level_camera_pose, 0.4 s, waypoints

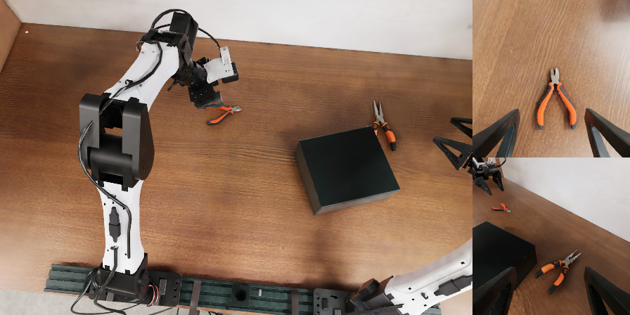R 481 620 329, -65 31 70, 73 -3 69, 65. L -42 706 485, 49 86 13, 22 2 -98, 66. Camera 803, 1 92 39, 100 -1 0
R620655332435531570573497569065 L489677371549586513522502402066

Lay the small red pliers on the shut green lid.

R620655332435531570573497569066 L489682371548587509521498402067
